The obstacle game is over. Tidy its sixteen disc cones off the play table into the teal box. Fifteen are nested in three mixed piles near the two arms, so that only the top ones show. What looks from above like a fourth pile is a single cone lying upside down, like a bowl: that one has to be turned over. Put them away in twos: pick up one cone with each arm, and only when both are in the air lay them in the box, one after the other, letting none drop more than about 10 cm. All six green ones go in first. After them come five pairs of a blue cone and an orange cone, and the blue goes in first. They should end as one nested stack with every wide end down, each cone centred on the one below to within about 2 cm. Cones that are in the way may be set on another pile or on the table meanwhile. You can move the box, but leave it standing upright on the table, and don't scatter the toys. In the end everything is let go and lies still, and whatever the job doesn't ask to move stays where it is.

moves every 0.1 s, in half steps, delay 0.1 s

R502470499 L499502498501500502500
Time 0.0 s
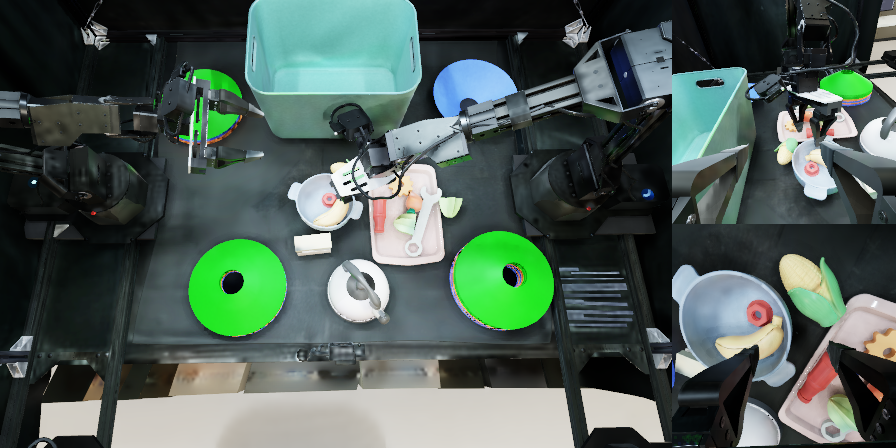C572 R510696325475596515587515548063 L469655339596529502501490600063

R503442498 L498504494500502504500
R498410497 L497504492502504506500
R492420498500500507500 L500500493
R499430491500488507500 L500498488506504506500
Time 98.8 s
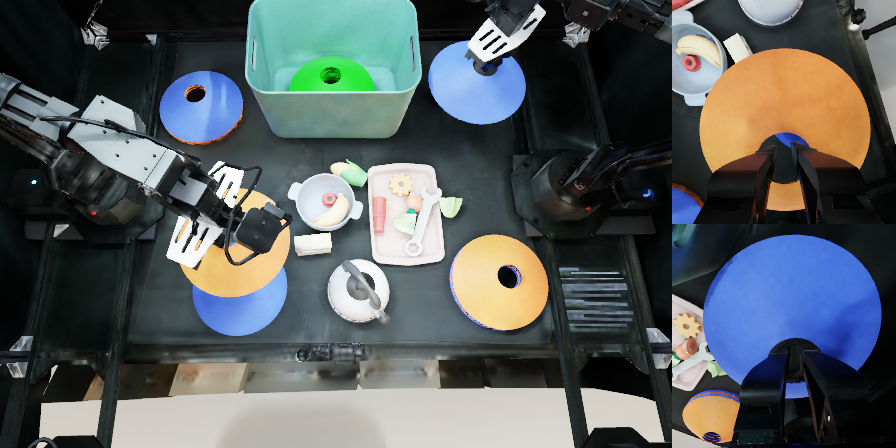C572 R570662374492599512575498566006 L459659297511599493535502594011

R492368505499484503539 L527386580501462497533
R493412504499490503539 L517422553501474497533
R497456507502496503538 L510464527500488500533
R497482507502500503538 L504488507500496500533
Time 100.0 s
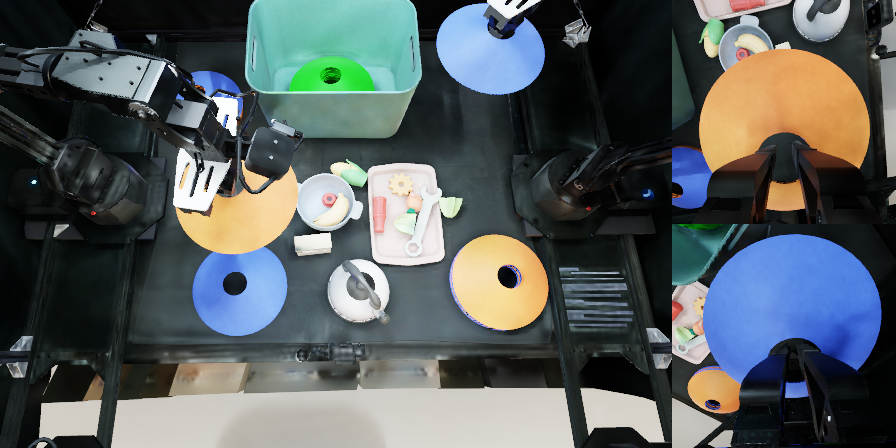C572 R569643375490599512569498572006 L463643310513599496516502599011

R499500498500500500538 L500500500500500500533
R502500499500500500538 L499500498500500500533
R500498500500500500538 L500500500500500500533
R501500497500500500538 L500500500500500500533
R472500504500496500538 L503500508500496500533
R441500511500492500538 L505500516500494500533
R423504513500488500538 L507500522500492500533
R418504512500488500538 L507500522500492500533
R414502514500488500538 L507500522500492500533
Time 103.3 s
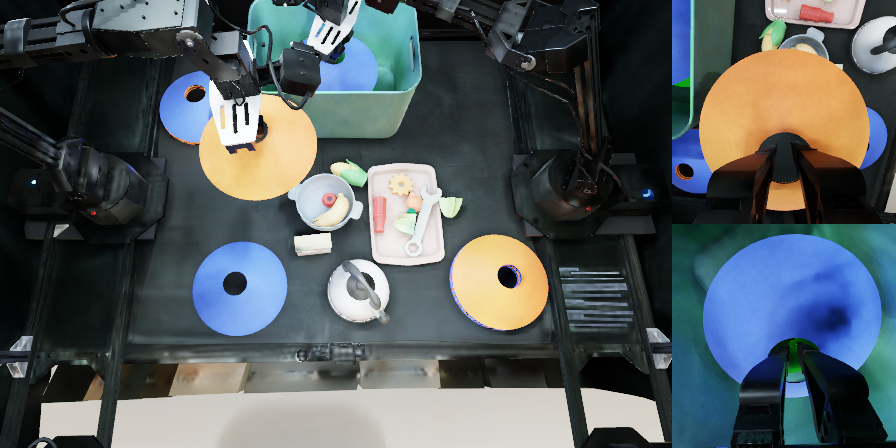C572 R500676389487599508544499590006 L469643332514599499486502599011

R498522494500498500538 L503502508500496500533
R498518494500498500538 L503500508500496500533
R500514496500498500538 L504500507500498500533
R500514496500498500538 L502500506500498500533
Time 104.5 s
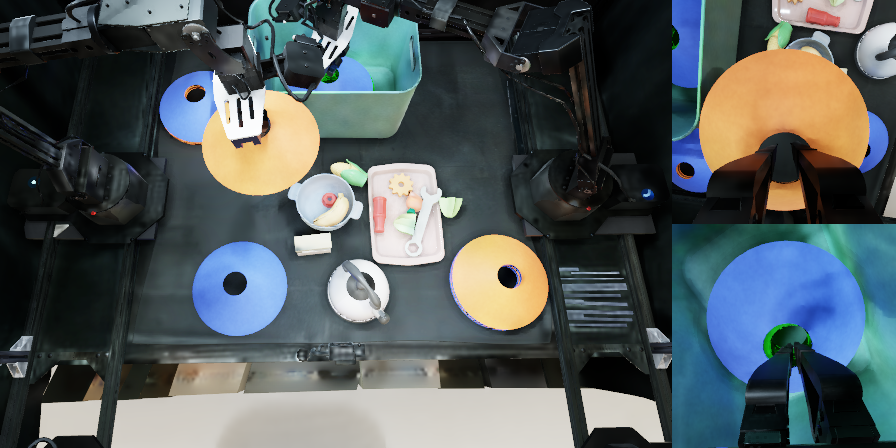C572 R499684389487599507543499590000 L470643334514599500483502599011

R500500500 L500500500500500500533
R500500500 L500500500500500500533
L500500500500500500533
L500500500500500500533
L500500500500500500533
L500500500500500500533
R507468493 L500500500500500500533
R512440485 L500500500500500500533
R514416481501498502500 L500500500500500500533
R506422487503498505500 L500500500500500500533
R510422479503496505500 L500500500500500500533
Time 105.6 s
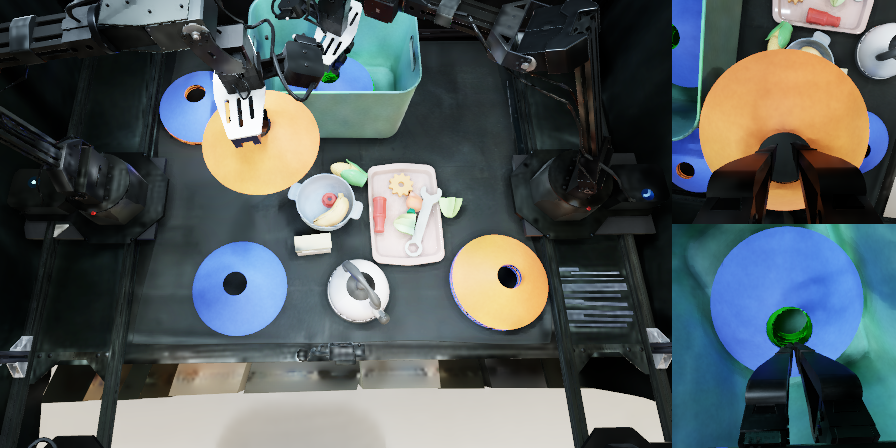C572 R502679387490599506543499590000 L470643334514599500483502599011

R518418469503496505500 L500500500500500500533
R526410462503494505500 L500500500500500500533
R521430470502496503500 L500500500500500500533
R528440466501496502500 L500500500500500500533
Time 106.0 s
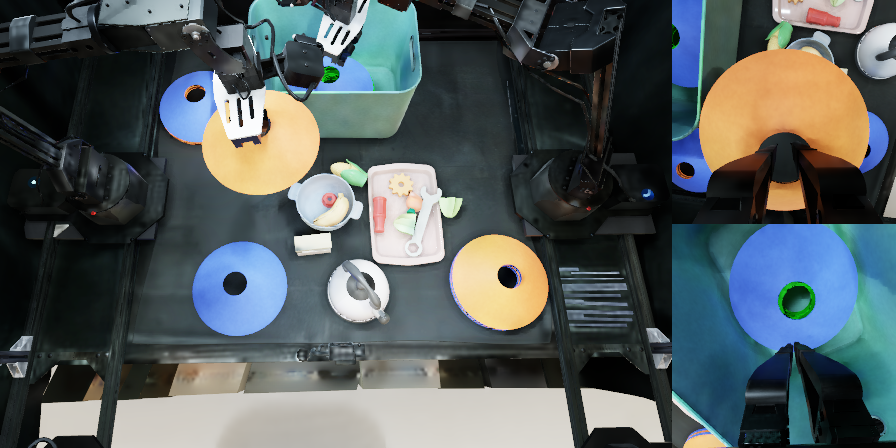C572 R505667382488599507541499591000 L470643334514599500483502599011

R537444458501496502500 L500500500500500500533
R543434449502494503500 L500500500500500500533
R532448461 L500500500500500500533
R534460457501488502500 L500500500500500500533
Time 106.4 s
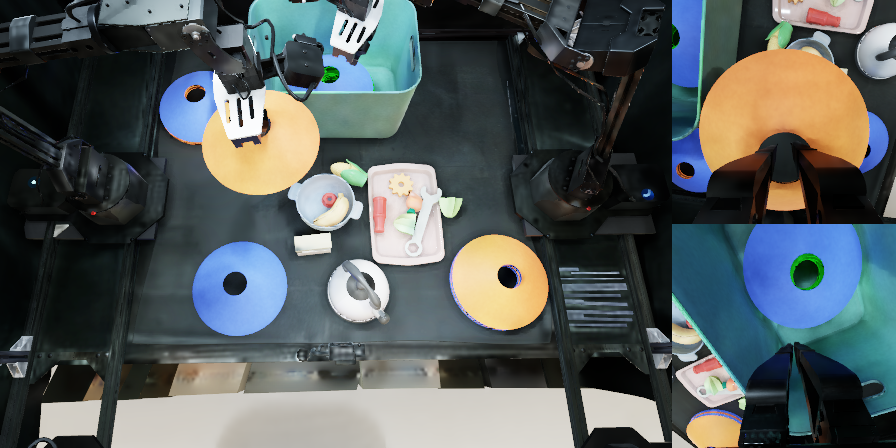C572 R510659376487599507538499593000 L470643334514599500483502599011

R544468451499478503500 L500500500500500500533
R551464439500472504500 L500500500500500500533
R553472434500470504500 L500500500500500500533
R554482432499472503500 L500500500500500500533
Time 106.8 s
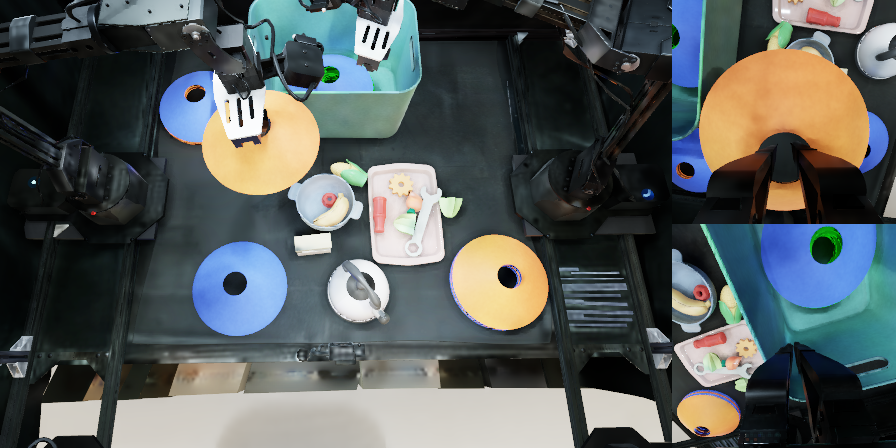C572 R518654368485599505526499597000 L470643334514599500483502599011

R554490432499472503500 L500500500500500500532
R538494452499480503500 L500500500500500500533
R538496452499480503500 L500500500500500500533
R546502445498476501500 L500500500500500500532
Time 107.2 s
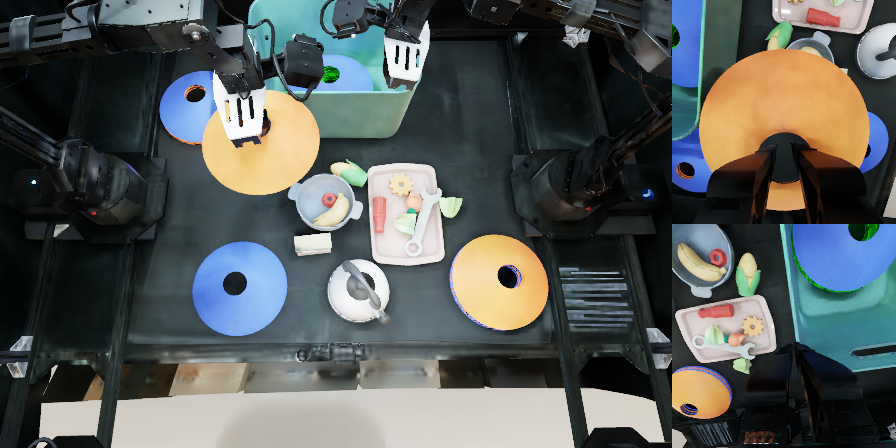C572 R527652358483599503511499599000 L470643334514599500483502599011

R551500435499472503500 L500500500500500500532
R538500452498480501500 L500500500500500500532
R537502450498480501500 L500500500500500500533
R546504445498478501500 L500500500500500500532
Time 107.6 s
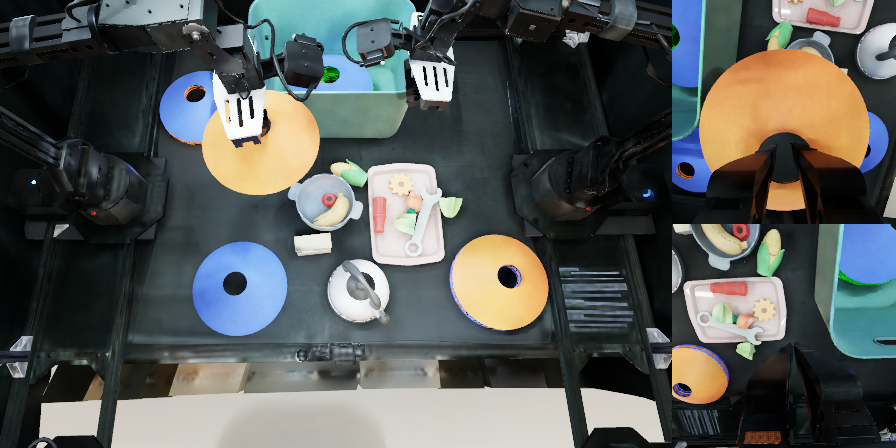C572 R534652350482598500497499600000 L470643334514599500483502599011

R549504438500474500500 L500500500500500500532
R550504437500474500500 L509500530500496500532
R552506436498474501500 L518500558500490500532
R550506437497474499500 L525500577500486500533
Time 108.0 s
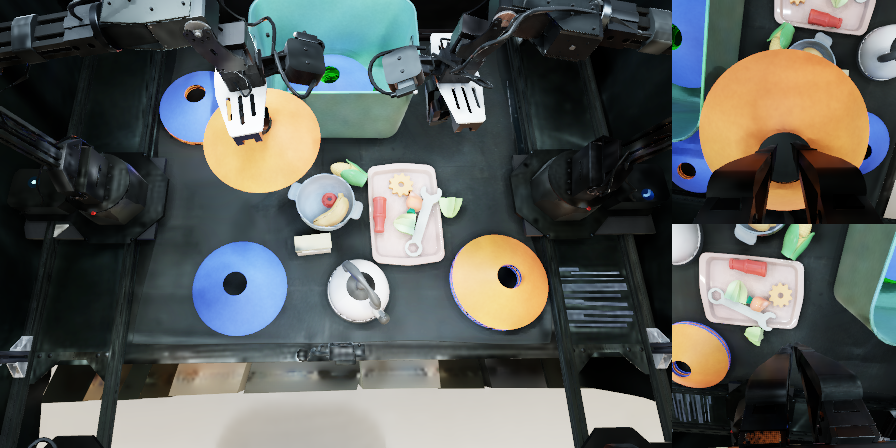C572 R543651340480598498483499598000 L471643336514599500482502598011

R552506436497472499500 L526500578500486500532
R554508435499472498500 L527500576500486500532
R554508435499474498500 L525498577500486500532
R552510436499474498500 L525498577500488500532
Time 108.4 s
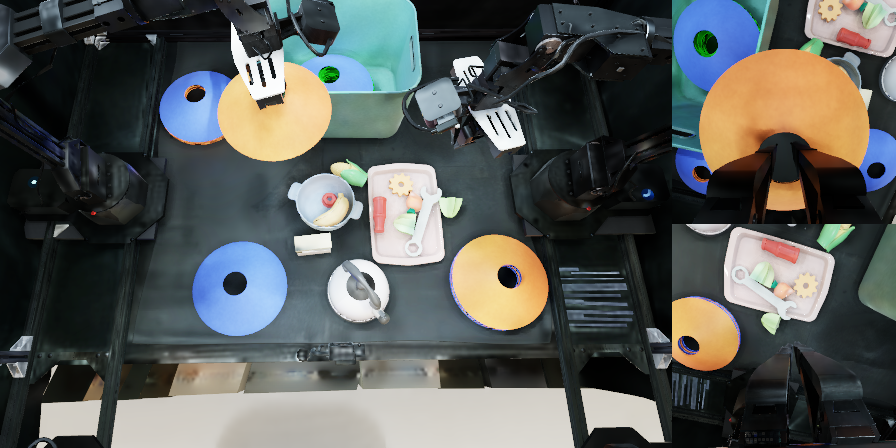C572 R552651330479598494467499594000 L475643350514599502472502596011

R552508436499472498500 L526498578500486500532
R553510438500472496500 L527498576500486500532
R553512438500474496500 L525496577499486498532
R553512438501474497500 L525496577499488498532
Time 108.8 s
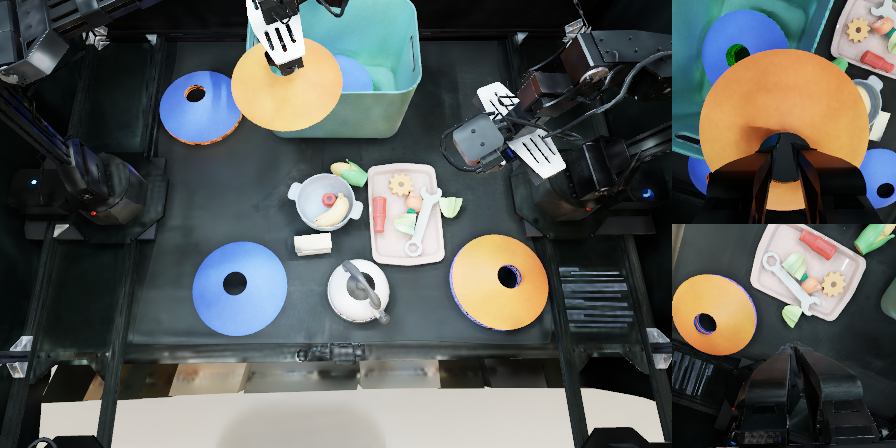C572 R561651320479597490451499587000 L479643364513599503463502593011

R551512439501474497500 L525498577500488500532
R550518440501472497500 L525496577500488500532
R546520442501472497500 L525496577500488500532
R546524445501474497500 L524496575502488499532
